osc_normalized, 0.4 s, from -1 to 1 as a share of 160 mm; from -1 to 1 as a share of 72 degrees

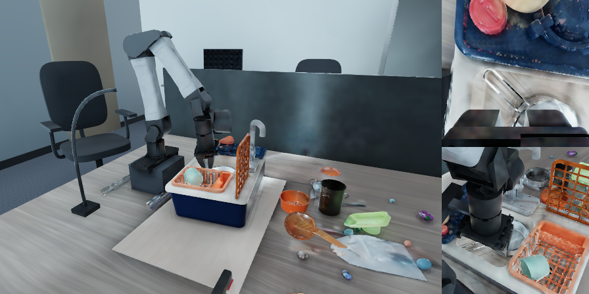R 195 20 -35, 6 19 -98, 96 27 11, 5. Camera 554 -705 369, -37 86 -35, 92 40 0

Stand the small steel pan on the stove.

[0.000, 0.011, 0.071, 0.008, -0.041, 0.000, 1.00]
